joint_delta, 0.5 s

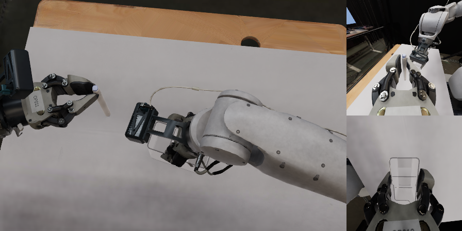R joints -26 -62 4 -99 -24 -4 65, 375 37 92, 10 41 -91, 97 -23 1, 65. L joints 53 -19 -21 -99 42 -35 35, 406 173 267, 35 -94 0, -94 -35 0, 12. Camera 168 13 921, 30 3 -95, 10 -100 0

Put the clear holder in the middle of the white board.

R496499498502496500495526 L500500500500500500500488
